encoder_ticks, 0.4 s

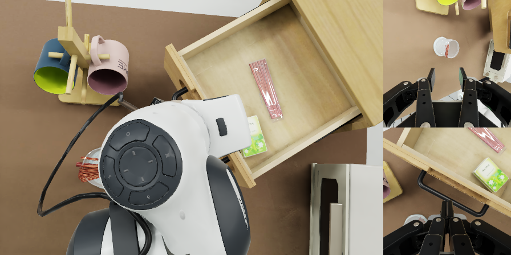R joints 18 13 5 -77 -17 96 52, 630 -194 375, 24 -19 -95, -46 -88 6, 3. L joints 0 -3 -8 -109 -39 106 4, 550 191 312, 4 -61 -79, 5 -79 61, 44. Camera 553 -140 1010, 10 -8 -99, 5 -99 9
2248,2196,2101,1175,1858,3141,2635,3,2049,2013,1954,804,1600,3255,2095,44

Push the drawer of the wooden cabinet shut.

2313,2165,2117,1086,1805,3135,2913,0,2049,2013,1954,804,1600,3255,2095,44
